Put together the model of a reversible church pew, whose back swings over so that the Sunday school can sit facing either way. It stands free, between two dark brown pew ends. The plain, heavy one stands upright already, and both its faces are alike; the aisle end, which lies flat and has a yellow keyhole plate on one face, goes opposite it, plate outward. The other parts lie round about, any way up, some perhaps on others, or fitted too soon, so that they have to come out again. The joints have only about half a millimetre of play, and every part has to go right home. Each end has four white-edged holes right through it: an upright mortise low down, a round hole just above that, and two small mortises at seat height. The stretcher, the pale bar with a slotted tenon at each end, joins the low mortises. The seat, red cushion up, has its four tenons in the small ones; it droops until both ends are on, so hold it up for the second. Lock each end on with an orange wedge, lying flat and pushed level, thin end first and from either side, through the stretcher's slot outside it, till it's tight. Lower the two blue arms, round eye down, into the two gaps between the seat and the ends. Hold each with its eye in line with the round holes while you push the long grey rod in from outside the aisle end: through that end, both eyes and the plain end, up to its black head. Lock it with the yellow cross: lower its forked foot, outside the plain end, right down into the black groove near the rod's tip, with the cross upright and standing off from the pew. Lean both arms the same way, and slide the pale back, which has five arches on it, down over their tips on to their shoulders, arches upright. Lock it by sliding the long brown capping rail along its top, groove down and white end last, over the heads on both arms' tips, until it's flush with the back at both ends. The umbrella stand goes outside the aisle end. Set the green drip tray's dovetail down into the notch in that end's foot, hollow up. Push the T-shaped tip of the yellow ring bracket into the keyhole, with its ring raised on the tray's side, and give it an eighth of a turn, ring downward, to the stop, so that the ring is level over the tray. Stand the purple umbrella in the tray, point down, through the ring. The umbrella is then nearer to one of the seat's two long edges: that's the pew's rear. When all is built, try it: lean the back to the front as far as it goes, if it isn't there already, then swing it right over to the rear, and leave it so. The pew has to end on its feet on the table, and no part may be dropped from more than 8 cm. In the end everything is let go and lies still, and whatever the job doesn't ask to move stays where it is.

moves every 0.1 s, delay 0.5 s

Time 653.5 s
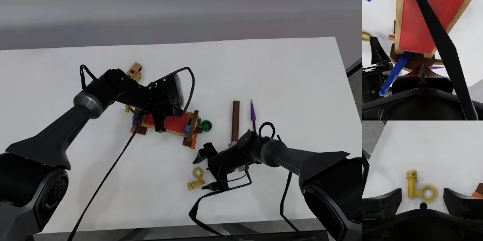C571 R517691267450584478469507595074 L502662311563577500500500600000

R501504500500499500467
R501504500500499500467
R500503501500499500481
R500502501500499500489
R500502500500499499489
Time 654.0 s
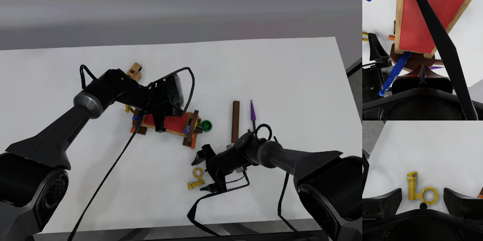C571 R516692267450584478469507595074 L502662311563577500500500600000

R501502500500499499489
R501502500
hold
R501501499
R502501499
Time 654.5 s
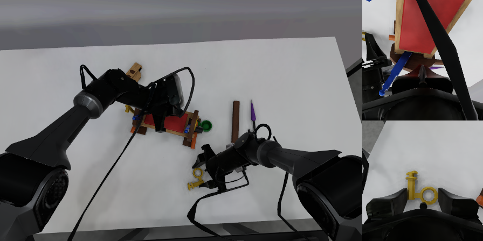C571 R516692267450584478468506595054 L502662311563577500500500600000

R502501499
hold
hold
hold
hold
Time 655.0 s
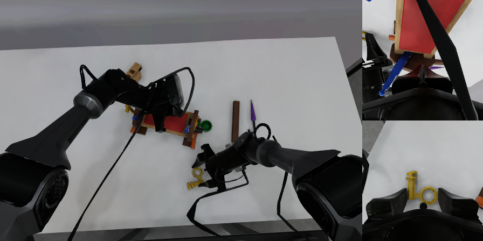C571 R515692267450583477468506595054 L502662311563577500500500600000

hold
L509514498
L517528495
L521528494
L522523493
L514513495
L507506497
R501489499501500499490 L503503498
R501477499 L503503498
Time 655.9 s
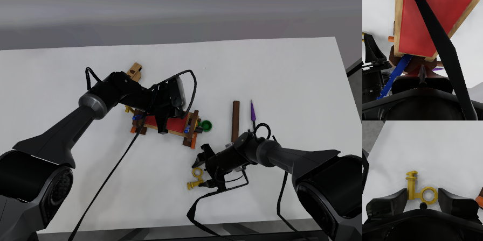C571 R515692267450584477468506594054 L505668311564577500500501600000

R506464509512505495490 L503503498
R508453520523509492490 L503503498
R512451532531514491490 L502503497
R517454539533518491490 L502502497
R521460545532521494490 L502501497
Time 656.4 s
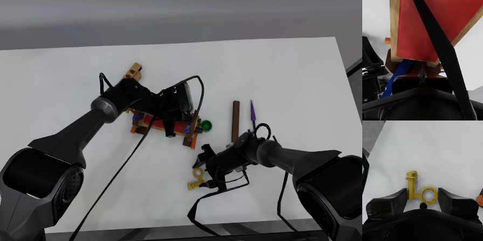C571 R517692266453585477468507594054 L508670310564577500500500600000

R523462549532523497490 L502500497
R522465553533524501490 L502500497
R521467555533524504490 L502500497
R511474556532521509490 L502500497
R500481555532517513490 L501500498
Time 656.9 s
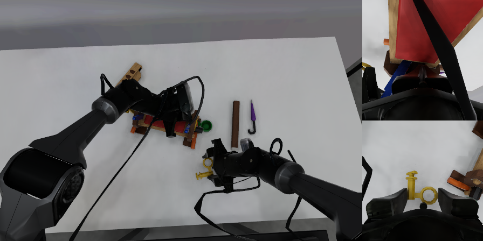C571 R523678275464592512480479596054 L508671310563578501499500600000

R488489540522510511490 L501500498
R480493526512505508490 L501500498
R483493514505502505490 L501500498
R489491510503502503490 L501500498
R495491507502503503490 L501500498
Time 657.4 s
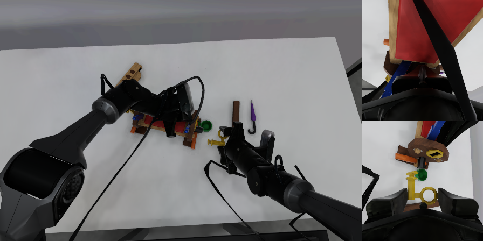C571 R532670298476573564511436576054 L508671310563578501499500600000

R498491507502503502490 L501500498
R498492507502502502490
R498492507502502502490
R499493505
R500495503
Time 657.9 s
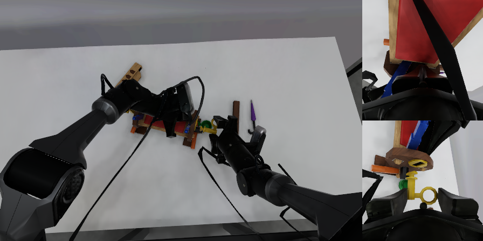C571 R527670302473566571516431570054 L508671310563578501499500600000

R500496502
R499497501
R499497501
R499498500
R500498500
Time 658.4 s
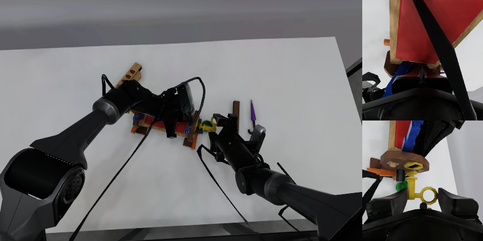C571 R527669304474565572518430569054 L509671310563578501500500600000

hold
hold
hold
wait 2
R498500498
R497499497
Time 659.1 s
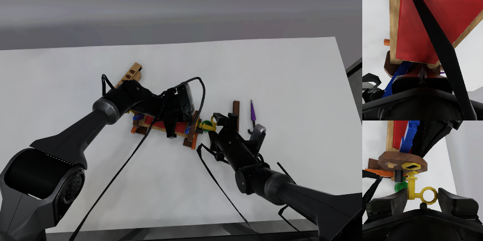C571 R527669304474564572519430569054 L509671310563578501500500600000

R497499498
R498500499
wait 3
R498500499501500499490
R497499499503500499490
R495498500504499499490
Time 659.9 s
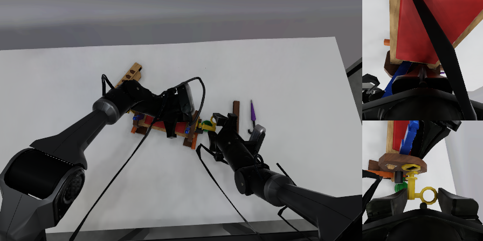C571 R526668304474564573519430569054 L509671310563578501500500600000

R494499502504500499490
R494501502
R492502502
R492502503
R491501504
R490500504
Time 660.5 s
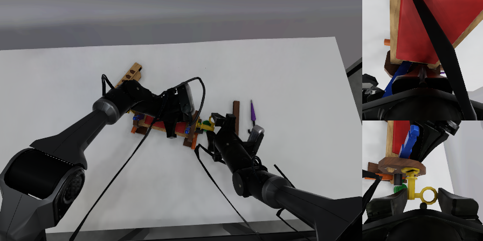C571 R525667304474562574519428567054 L509671310563578500500500600000

R492500503
R495500503499500501490
R497500503498500501490
R497501503497499502490
R496500502497499502490
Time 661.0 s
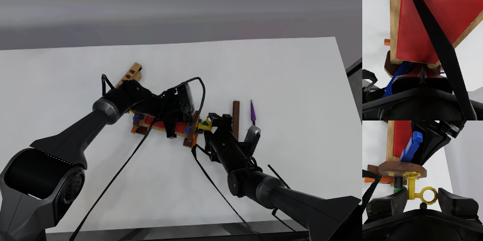C571 R522668304475562575518427566054 L509671309563578500500500600000

R496500502496499502490
R496500502496499502490
R496500502496499502490
R496500502497499502490
R496500501
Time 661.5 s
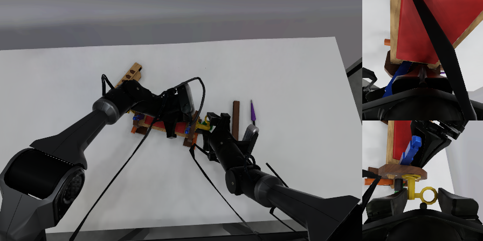C571 R522668304475563573519429568054 L509671309563578500500500600000

R496500501
R496500501
R496500501
R496499501
R497499502
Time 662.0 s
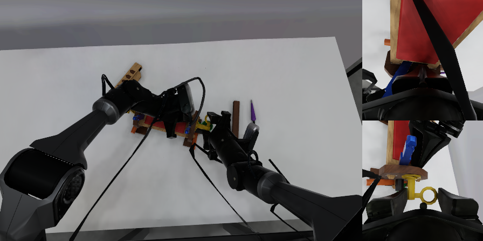C571 R522668305474566570520433571054 L509671309563578500500500600000

R497499502
R497499502
R497499501
R497499501
R498499501
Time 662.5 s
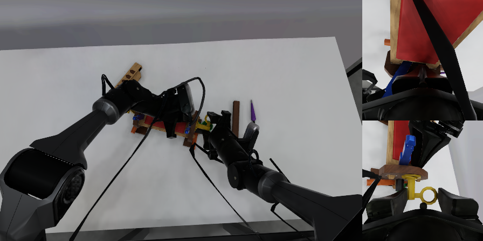C571 R522668305474567570520433572054 L509671309563578500500500600000

R498499501
R498499501
R498499501
R498499501
R498499501
R498499501
R499500502493499502508
R499501502486499504500
R500502502481499505500
R500502500479499506500
R500502500479499507500
R500502500479500507500
R499502499479499508500
R499503499478501508500
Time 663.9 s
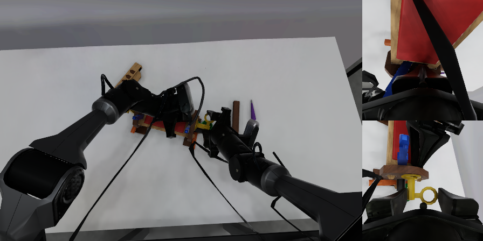C571 R522669306471574561522443579054 L508671310563578500499500600000

R499504498477501508500
R499504498477502508500
R499504498477502508500
R499503498477502508500
R499502497485502506500
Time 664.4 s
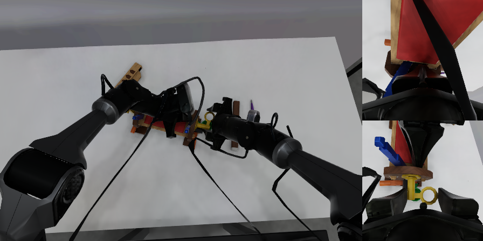C571 R522670306464586536523471593054 L508671310563578500499500600000

R498501497492502504500
R498501496496502503500
R498500496496503503500
R498501496496503503500
R498501497497503503500
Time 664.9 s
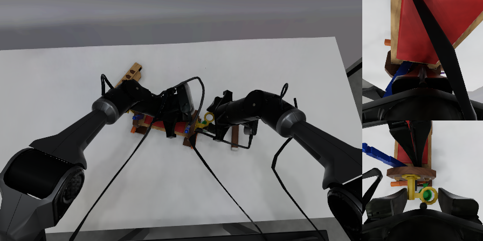C571 R522671307458590512524499597054 L508671310563578501499500600000

R498500497497503502500
R498501497497503502500
R498501497497502502500
R499501497
R499501498
R499501498
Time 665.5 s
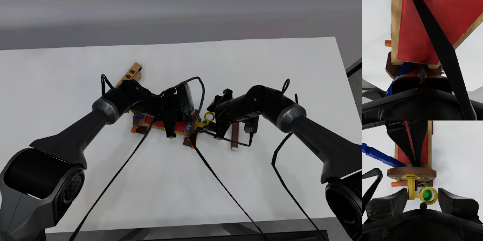C571 R522671307457590509524501597054 L508671310563578501499500600000

R499501498
R499501498
R499501498
R499501498
R499501498
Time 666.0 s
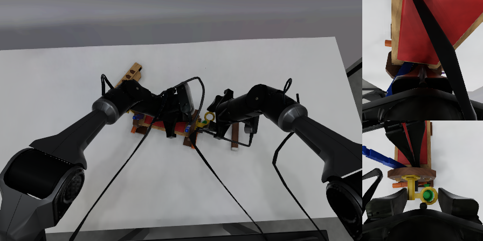C571 R522671307456589509526503597054 L508671310563578501499500600000

R499501498
R499501498
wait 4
R499500499500500500514
R499500499500500500514
R502500500501499499508
R508500504502499498500 L498500503
R509501505502499498500 L497500503
R508500504502499498500 L497500503
R507500504 L497500503
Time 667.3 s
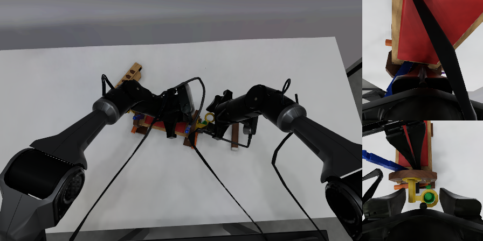C571 R520671306455589507527506596063 L509671309563578500500500600000

R504500502 L497500503
R502500502 L497500503
L498500503
L498500503
L498500503
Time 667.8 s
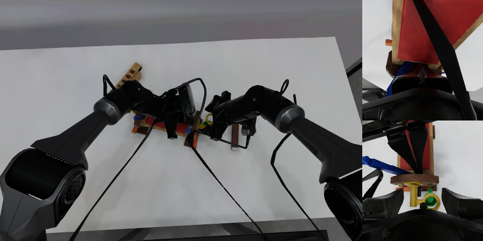C571 R520671306455589507527506596068 L509671309563578500500500600000

L498500502
L498500502
L498500503
L498500502
L499500502
L499500502
L499500502
L499500502
L499500502
hold
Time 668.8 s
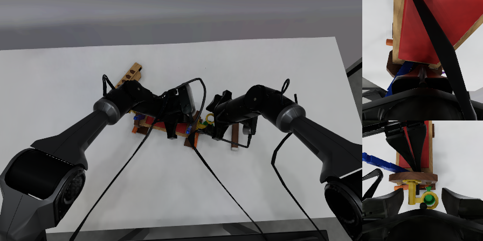C571 R521671306455589507526505596068 L509671309563577499500501600000

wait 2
R507487498 L489488502502497503500
R513473496 L478476503503495506500
R519469495511493496500 L459468498508485514500
R521471493521486492500 L445465492512477520500
R524483491526480487500 L433472491516471521514
R526492494528478483500 L430479491518469519511
R527499494528476481491 L428490496520469513528
R527503494527475480491 L427496502522469509521
R528507494525474478485 L429504513521471501531
R529509495524473477489 L432509521520473494522
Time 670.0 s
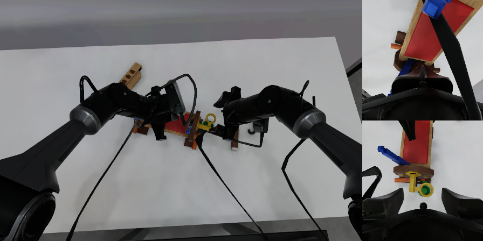C571 R527662305458590515517491598068 L495660307549586515485491598002

R529511496522473476486 L442515525515478492526
R518506498515481483490 L463513523510485487517
R518507498514481483495 L469520528508488482508
R522510498515479480490 L473532535505490475500
R528515497517474475490 L474540542504491469500
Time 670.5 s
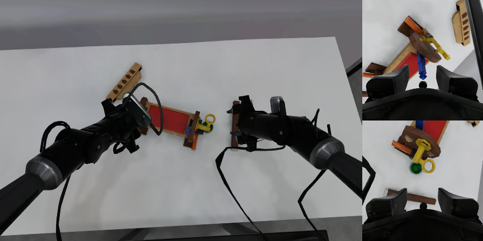C571 R541664303474589538473455585050 L462658307518582555446462575053

R530519499516472473492 L485540549503495465500
R530522500515472472500 L496536553504500464500
R528527501513471472500 L509529545505505470500
R527529503512471472500 L516524536504509475500
R521531508511472474500 L516513519503508484500
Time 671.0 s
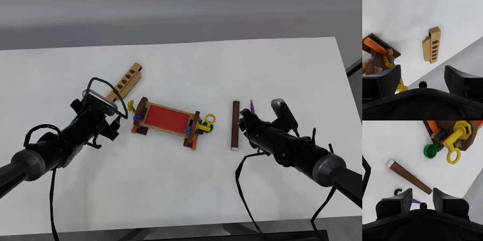C571 R550669302482585549441451564034 L445667318520571567424468556069

R516531513511472475500 L512504507502505491500
R508520510508481484500 L509499500501503496500
R503509505505490491500 L506497499501502497500
R500501502503497497500 L506497499501502498500
L506498499501502498500
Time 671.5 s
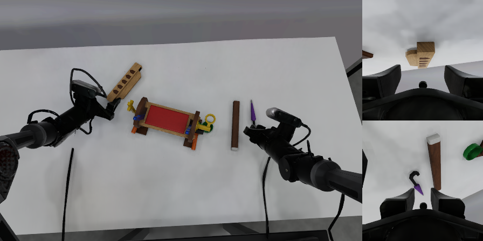C571 R562679303491580560407471525028 L441684337544555571416498554069

L505499499
L504500499
L502500499
hold
hold
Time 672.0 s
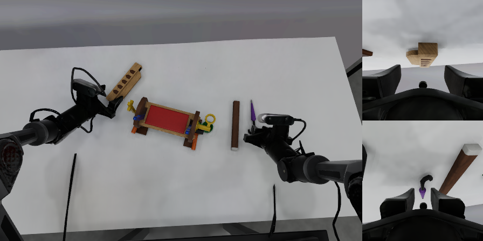C571 R565685306492576564401487503028 L443684338548552571417501555069

hold
hold
hold
hold
R499505505
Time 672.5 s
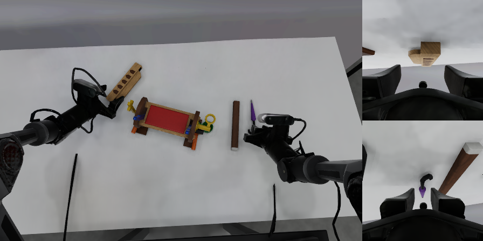C571 R565685306492575565401487503028 L444684338549551571417502556069

R499510509
R499511512
R499508513
R499503510
R498502509
R499502509
R499503510
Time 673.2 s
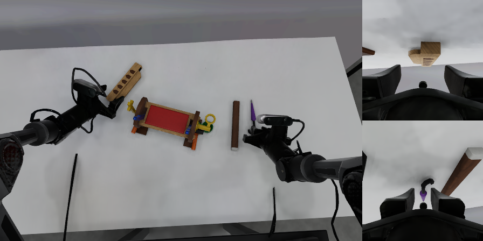C571 R565689306492577564401487503028 L444684338549551571417502556069

R499503511
R499503511
R499501509
R500499506
R500498505
